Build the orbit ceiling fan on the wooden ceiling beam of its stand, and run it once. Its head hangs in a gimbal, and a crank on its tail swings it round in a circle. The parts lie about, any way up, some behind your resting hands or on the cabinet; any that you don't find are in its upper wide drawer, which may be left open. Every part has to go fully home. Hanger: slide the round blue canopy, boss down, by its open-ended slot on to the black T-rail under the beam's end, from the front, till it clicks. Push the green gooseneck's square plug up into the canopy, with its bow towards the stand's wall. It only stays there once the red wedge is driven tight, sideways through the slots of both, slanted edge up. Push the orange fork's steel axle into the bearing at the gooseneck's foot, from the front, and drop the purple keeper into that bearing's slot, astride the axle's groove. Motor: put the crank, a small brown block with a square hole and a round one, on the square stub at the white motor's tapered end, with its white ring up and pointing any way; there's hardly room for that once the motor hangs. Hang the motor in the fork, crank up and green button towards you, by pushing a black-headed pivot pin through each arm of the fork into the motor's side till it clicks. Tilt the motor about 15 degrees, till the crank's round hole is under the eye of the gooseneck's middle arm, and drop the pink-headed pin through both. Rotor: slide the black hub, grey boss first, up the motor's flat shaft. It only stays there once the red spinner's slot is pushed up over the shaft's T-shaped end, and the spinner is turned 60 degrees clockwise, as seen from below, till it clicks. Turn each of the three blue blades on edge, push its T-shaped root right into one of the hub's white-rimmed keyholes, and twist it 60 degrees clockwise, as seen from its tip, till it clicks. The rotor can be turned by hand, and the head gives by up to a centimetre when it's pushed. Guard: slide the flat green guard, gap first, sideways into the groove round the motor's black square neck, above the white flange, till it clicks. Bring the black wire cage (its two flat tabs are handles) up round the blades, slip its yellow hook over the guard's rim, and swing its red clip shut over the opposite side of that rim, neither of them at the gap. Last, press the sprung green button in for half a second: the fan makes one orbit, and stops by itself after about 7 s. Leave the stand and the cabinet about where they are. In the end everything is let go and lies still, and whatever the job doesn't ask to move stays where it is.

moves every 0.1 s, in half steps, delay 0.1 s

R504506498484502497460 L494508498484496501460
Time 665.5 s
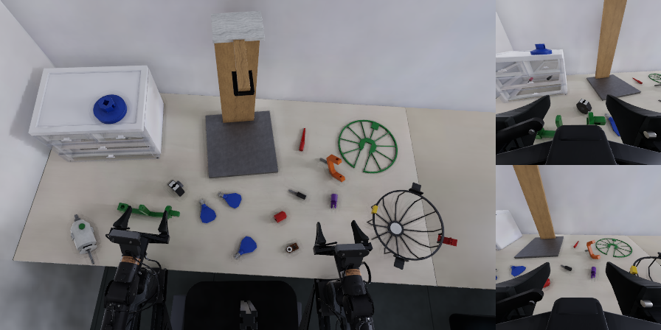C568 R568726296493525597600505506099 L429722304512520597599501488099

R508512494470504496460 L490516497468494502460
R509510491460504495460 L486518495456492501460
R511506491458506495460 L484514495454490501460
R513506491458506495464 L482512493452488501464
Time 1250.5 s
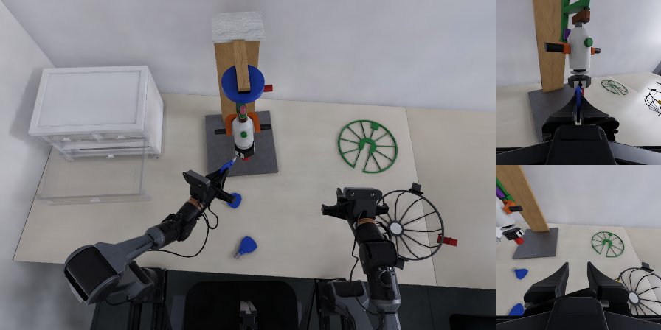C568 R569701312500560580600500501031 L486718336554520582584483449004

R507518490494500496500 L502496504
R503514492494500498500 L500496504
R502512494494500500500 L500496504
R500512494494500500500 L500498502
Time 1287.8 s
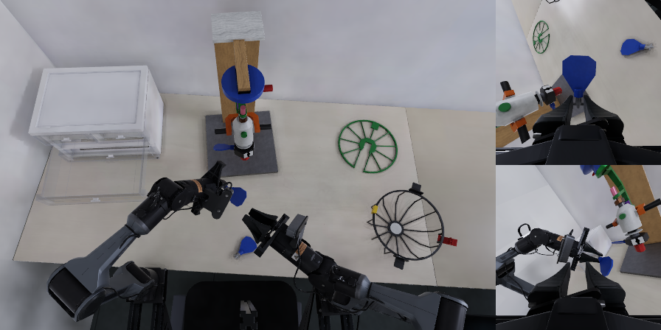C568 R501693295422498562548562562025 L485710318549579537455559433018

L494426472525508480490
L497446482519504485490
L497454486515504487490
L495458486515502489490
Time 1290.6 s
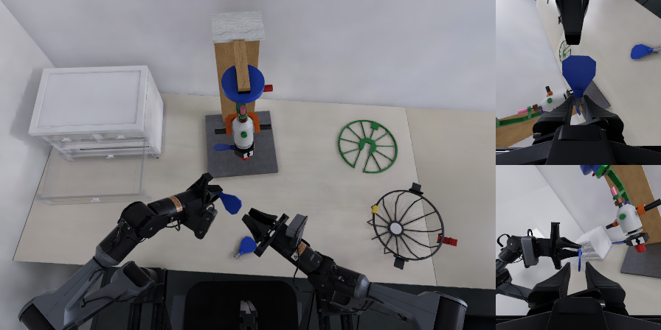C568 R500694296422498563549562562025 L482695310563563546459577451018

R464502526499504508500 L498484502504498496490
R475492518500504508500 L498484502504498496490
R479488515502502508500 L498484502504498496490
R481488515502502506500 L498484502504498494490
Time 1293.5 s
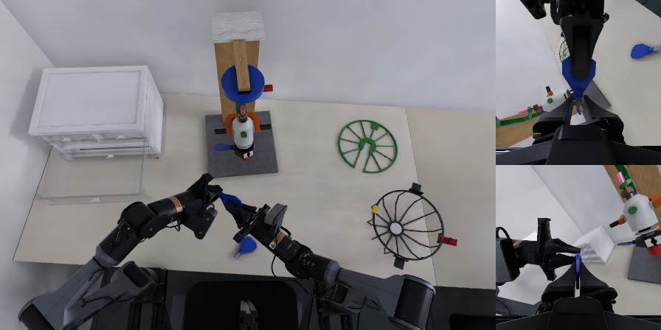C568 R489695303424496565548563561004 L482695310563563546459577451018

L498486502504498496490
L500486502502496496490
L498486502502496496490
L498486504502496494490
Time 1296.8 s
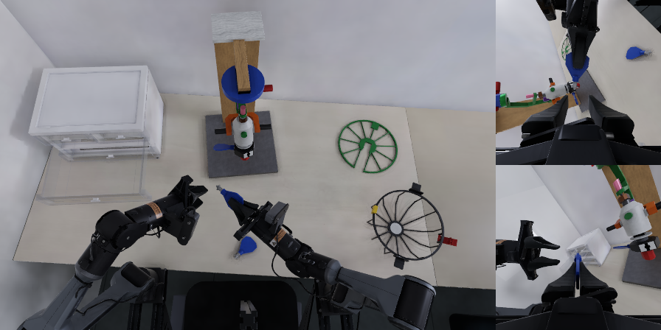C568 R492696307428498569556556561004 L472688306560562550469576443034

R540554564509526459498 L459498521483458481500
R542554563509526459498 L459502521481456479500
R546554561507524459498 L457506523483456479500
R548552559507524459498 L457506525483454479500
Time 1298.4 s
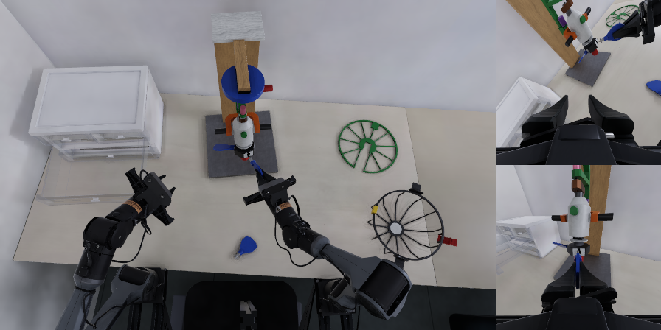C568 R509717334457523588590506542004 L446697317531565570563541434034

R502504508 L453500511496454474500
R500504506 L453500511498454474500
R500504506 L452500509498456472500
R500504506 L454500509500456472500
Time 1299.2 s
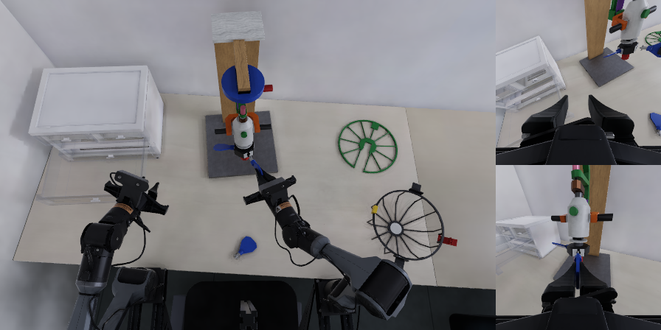C568 R509717334458523588590506542004 L434701319515565575594514469034

R500504506 L470494504505472484500
R500504504 L468494504505472484500
L476492503505480490500
L478490503505482492500
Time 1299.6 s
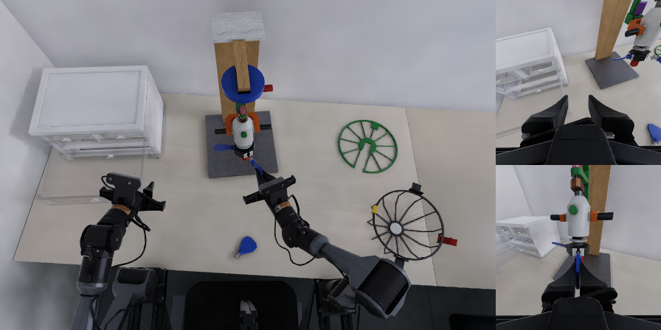C568 R509717335458523588591506542004 L430702319510565576598507481034

L478490501505482490500
L476492501505478488500
L476492501507478488500
L480492503507480490500
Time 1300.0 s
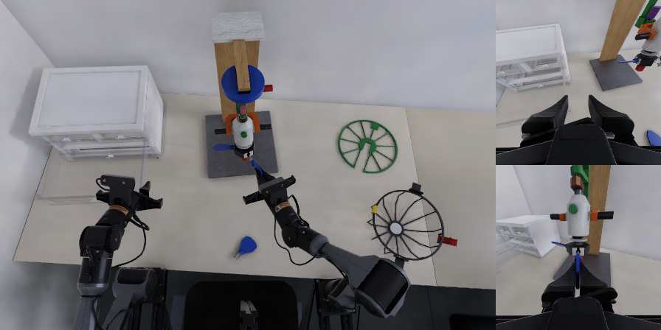C568 R509718335458524588591506542004 L427703319507565576600501490034

L484488503508488496500
L488486503506492498500
L492486502506496500500
L494486502506496500500
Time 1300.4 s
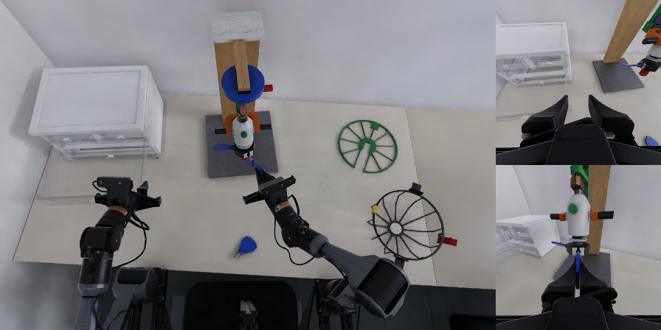C568 R509718335458524588591507542004 L426704319504565576600499495034

L494486502506496500500
L494486502506496500500
L494486502506498500500
L496486502506498500500
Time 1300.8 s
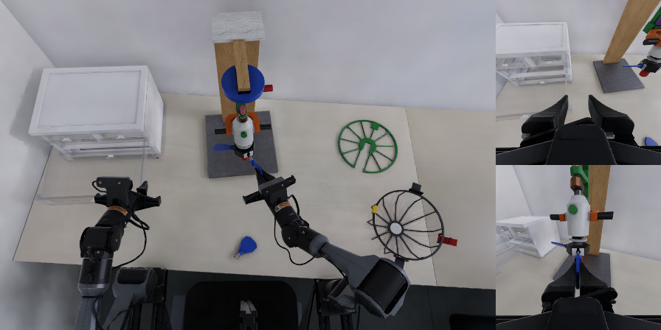C568 R509718335458523588591507542004 L426704319504565576600499496034

L496486502506498502500
L496486502506498500500
L496486502506498500500
L496486502506498500500
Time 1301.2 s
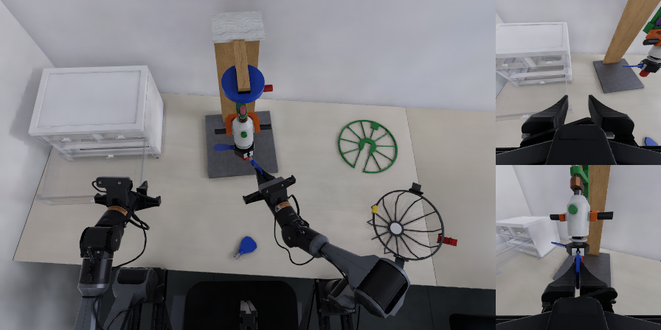C568 R509717335458523588591507542004 L426704319504565576600499496034

L496486502506498500500
R500500504500498500498 L496486502506498500500
R497500508502498502498 L496486502506498502500
R496500506 L496486502506498502500
R496500502 L494486502506498502500
L496486502506498500500
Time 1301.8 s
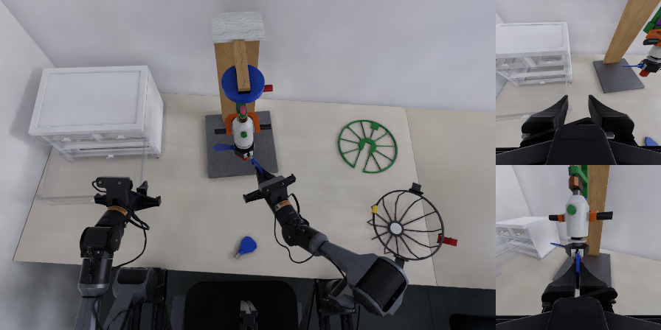C568 R509718336458523588591507542004 L426704319504565576600499496034

L496486502506498500500
L496486502506498500500
L496486502506498500500
L496486502506498500500
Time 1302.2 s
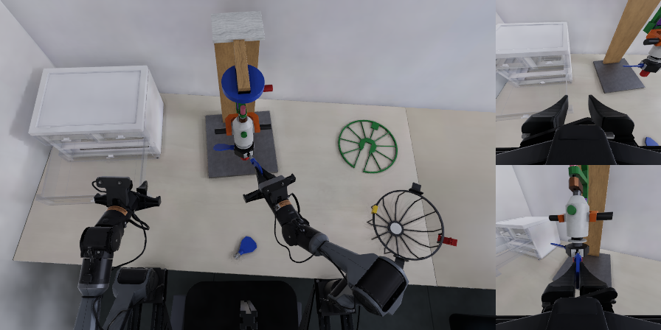C568 R509718336457522588590507542004 L426704319504565576600499496034

L496486502506498500500
L496486502506498500500
L496486502506498500500
L498486502506498500500
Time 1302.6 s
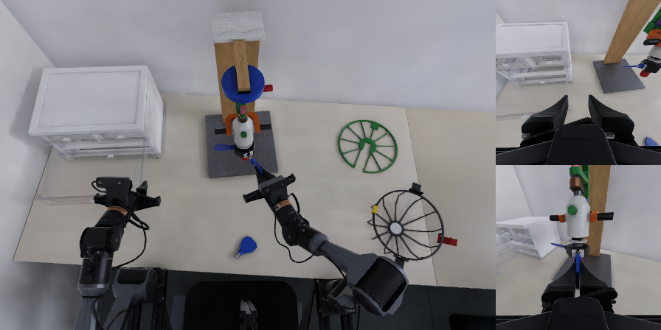C568 R509717336457522588590507542004 L425703319504564577600499496034

L498488502
L500492502
L498494502
L498494502
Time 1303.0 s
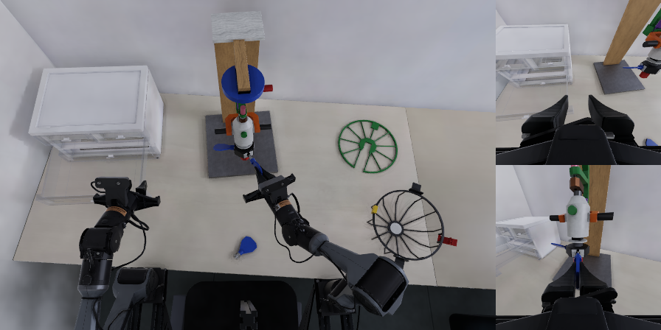C568 R509717336457522588590507542004 L425703319504563577600499497034

L498494502
L498494502
L500494502
L500494502
L498494502
L498494502
L498494502
L500494502
R496502504 L500494502
R495504510 L498494502
R493504514502498498498 L498494502
R493504514 L498494502
R491504515506498498498 L500494502
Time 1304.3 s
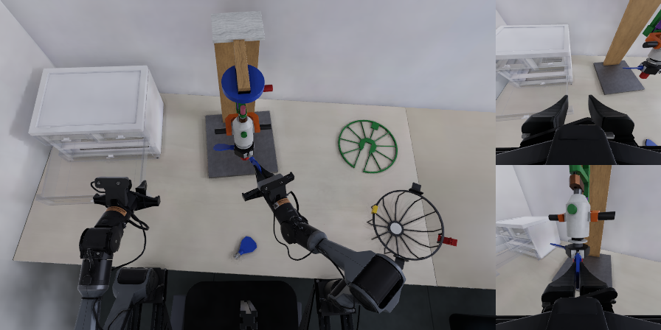C568 R508718338457522588590506543004 L425703319504563577600498497034

R491504515508500498498 L500494502
R493504514506500502498 L498494502
R493502514502502506498 L498494502
R493502514499502512498 L498494502
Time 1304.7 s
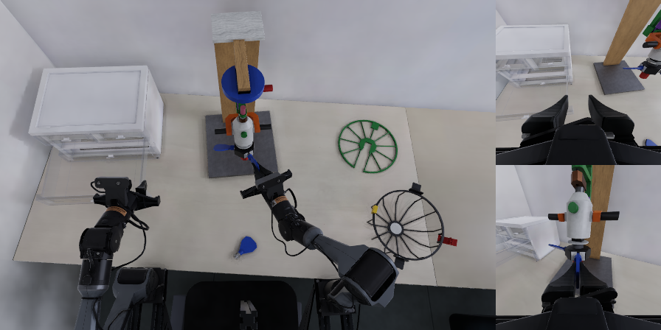C568 R507719340457519588590505543004 L425703319504563577600498497034

R493502514499502514498 L500494502
R495500510499502510498 L500494502
R498500504 L498494502
L498494502
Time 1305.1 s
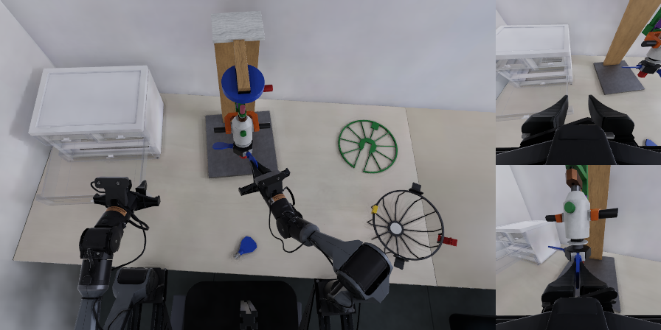C568 R506720342457518588590511542004 L425703319504563577600498497034

L498494502
L500494502
L500494502
L498494502
L498494502
L498494502
L500494502
L500494502
L498494502
L498494502
R496500506506498494498 L498494502
R495500510509496485498 L500494502
R493500514505498490498 L500494502
R491500517502498496498 L498494502
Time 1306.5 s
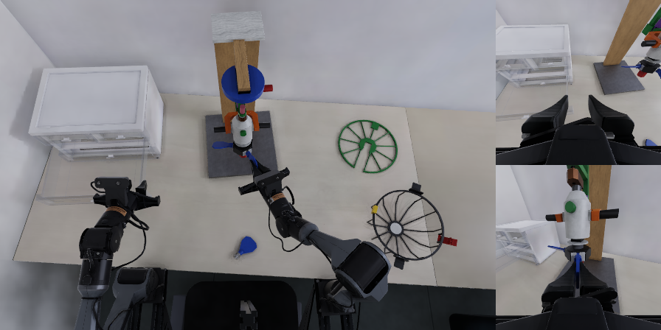C568 R505720343457517589590507542004 L425703319504563577600498497034

R493500512 L498494502
R497500508 L498494502
R499500508 L500494502
R499500508 L500494502
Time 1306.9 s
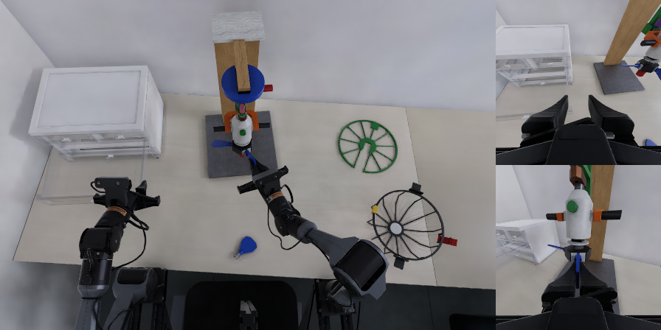C568 R505720344457517589590507543004 L425703319504563577600498497034

R498500506 L498494502
R498500506 L498494502
R499500508 L498494502
R498500506 L500494502
R498500506 L500494502
R498500506 L498494502
R498500506 L498494502
R498500506 L498494502
R498500506 L500494502
R500500506 L500494502
R500500506 L498494502
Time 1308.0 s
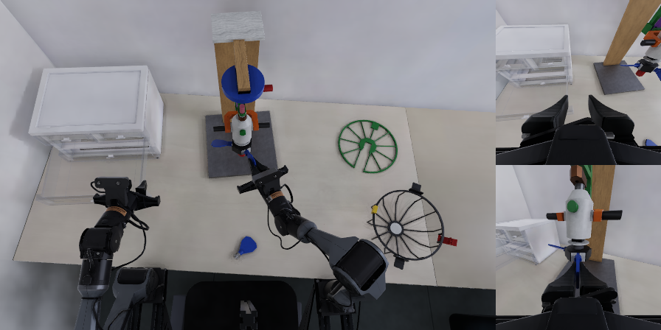C568 R504720344456517588590506543004 L425703319504563577600498497034

R496500504493502514498 L498494502
R494500502486504527498 L498494502
R494502502482506537498 L500494502
R494502502481506541498 L500494502
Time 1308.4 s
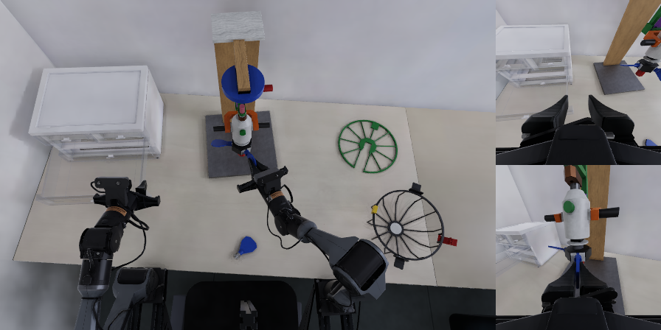C568 R504720344456517588590519540004 L425703319504563577600498497034

R494502502479506543498 L498496502
R494502502479506541498 L498496502
R494502502479506541498 L500494502
R494502502479506541498 L500496500
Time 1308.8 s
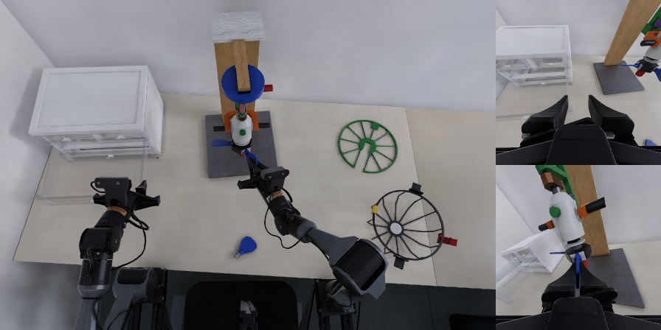C568 R504720344457517588584544533004 L425703319504563578600498497034

R494502500479506541498 L500496500
R494502500479506541498 L498496500
R494502502479506541498 L498496500
R494502502479506541498 L500496500
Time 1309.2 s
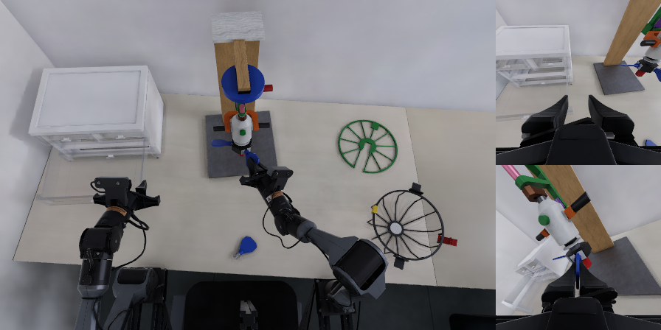C568 R504720344457517588574563524004 L425703319504563578600498497034

R494502500479506541498 L500496502
R494502500479506541498 L500496500
R494502500479506541498 L498496500
R494502502479506541498 L500496502
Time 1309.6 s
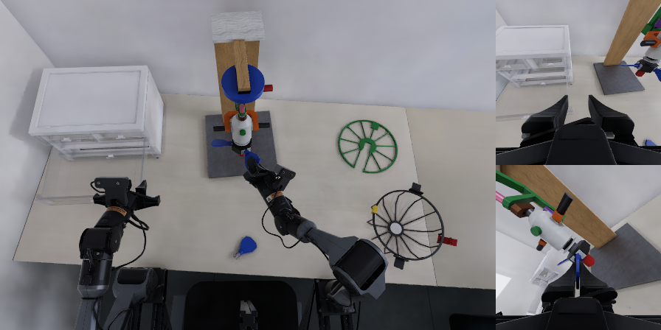C568 R504720344457517588557581512004 L425703319504563578600498497034

R494502502479506541498 L500496500
R494502500479506541498 L498496500
R494500500486504527498 L498496502
R496502502491502517498 L500496502
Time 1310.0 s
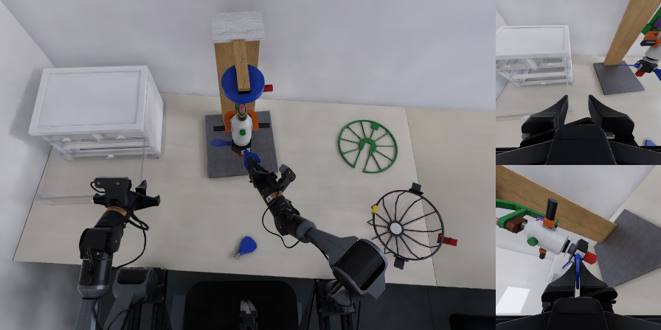C568 R503720344456518588539592501004 L425703319503563578600498497034

R500502504493502510498 L500496500
R500502502495502508498 L500496500
R502502504495504508498 L500496500
R502502504495504508498 L500496500
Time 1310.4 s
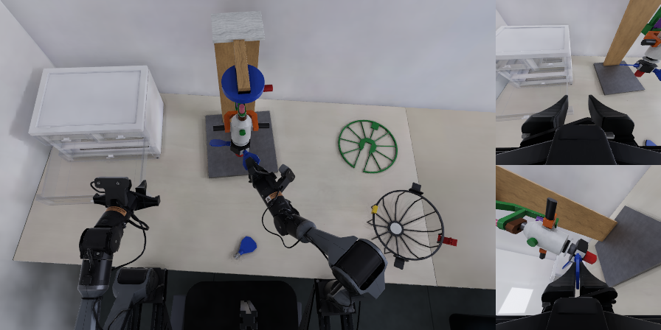C568 R503720344456518588537593500004 L425702319503563578600498497034

R500502504495502508498 L500496502
R500502504494502506498 L500496502
R500502504495502508498 L500496500
R502502504495504508498 L500496500
R502502504495504508498 L500496502
R502502504495502508498 L500496500
R500502502494502506498 L500496500
R506498498494502500498 L500496502
R509496491496500492498 L500496500
R513494485497498484498 L500496500
R515492481497498480498 L500496502
R513494485499498484520 L500496502
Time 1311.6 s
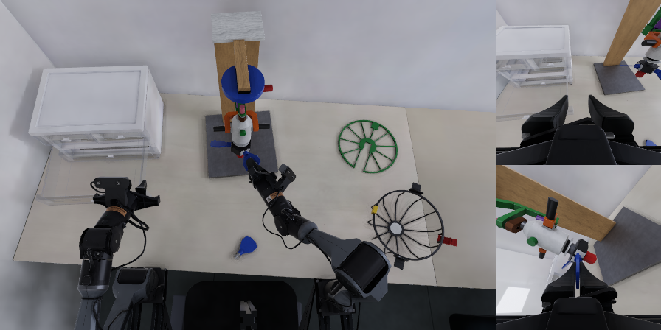C568 R504720343456522587543590499004 L425702319503563578600498497034

R509496489499500490520 L500496500
R505500490500500494512 L500496500
R501504490 L500496502
R499504490 L500496500
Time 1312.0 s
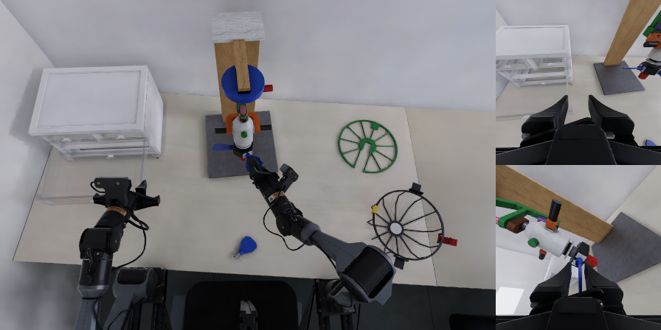C568 R506719343458522588545589499022 L425702319503563578600498497034

R497504488 L500496500
R497502488 L500496502
R497502488 L500496502
R501502480 L500496500
R502500474 L500496500
